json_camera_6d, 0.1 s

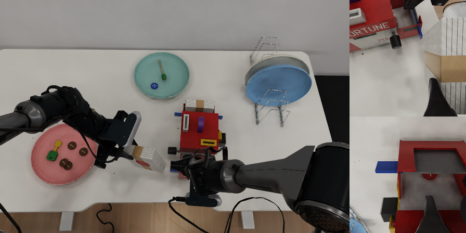R 62 131 770, 0 4 100, -100 -7 1, 34. L -113 87 706, 49 51 70, -29 86 -42, 28. Camera 854, 2 -44 -90
{"right": {"position": [0.062, 0.131, 0.770], "rotation": [-0.068, 0.997, -0.042, -0.998, -0.068, 0.005], "gripper": 0.034}, "left": {"position": [-0.113, 0.087, 0.706], "rotation": [0.821, 0.000, -0.571, -0.294, 0.857, -0.422], "gripper": 0.028}}

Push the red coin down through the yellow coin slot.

{"right": {"position": [0.063, 0.131, 0.776], "rotation": [-0.068, 0.997, -0.044, -0.998, -0.068, 0.007], "gripper": 0.034}, "left": {"position": [-0.113, 0.087, 0.706], "rotation": [0.820, 0.003, -0.572, -0.296, 0.858, -0.420], "gripper": 0.017}}
